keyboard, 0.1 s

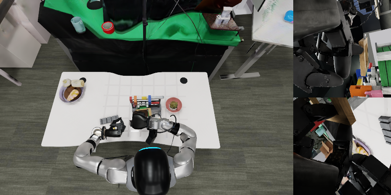R -69 897 274, -12 83 55, -98 0 -20, 14, tips -8 77 126, 2 101 124, -44 50 62. L -162 883 271, 35 1 94, -86 -40 32, 2, tips -14 -79 123, -8 -87 118, -52 -47 58. Camera 1077, -2 91 42, 100 2 0

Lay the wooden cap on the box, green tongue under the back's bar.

R> a2 f2 w1 k1 e1 x14 L> x2
